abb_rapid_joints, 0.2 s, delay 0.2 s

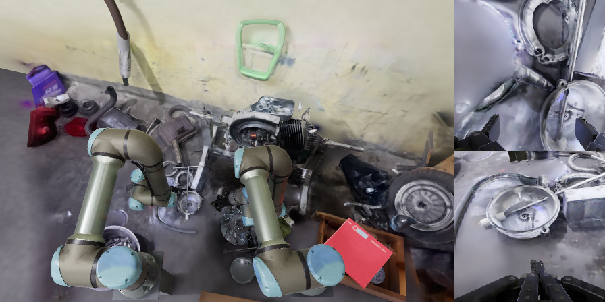R joints 98 5 99 -209 -50 -237, 425 60 61, 11 66 -74, 95 -29 -12, 0. L joints 86 -8 107 -193 -112 -187, 465 309 80, 2 -37 -93, 5 -93 37, 88. Camera -114 -8 1547, 52 -1 -85, -1 -100 0
T_ROB_R: MoveAbsJ [98.0,5.2,99.0,-208.8,-50.3,-236.7], vmax, fine, tool0;
T_ROB_R: g_MoveTo 0.4;
T_ROB_L: MoveAbsJ [85.5,-7.7,107.1,-192.5,-111.8,-187.3], vmax, fine, tool0;
T_ROB_L: g_MoveTo 87.6;

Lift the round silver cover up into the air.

T_ROB_R: MoveAbsJ [102.0,7.6,92.1,-207.6,-48.1,-243.6], vmax, fine, tool0;
T_ROB_R: g_MoveTo 0.1;
